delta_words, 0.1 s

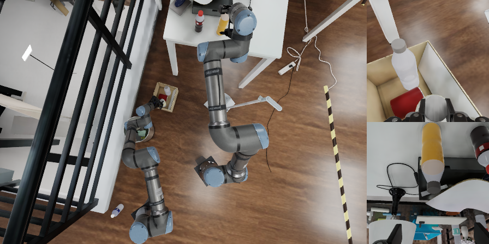R 248 789 658, 5 65 76, -100 0 7, 88. L -206 1586 360, 45 77 45, 71 0 -70, 28. Camera 1837, 0 99 10, 100 0 0

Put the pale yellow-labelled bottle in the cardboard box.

R right 0 L down 20 tipaway 0 close 28
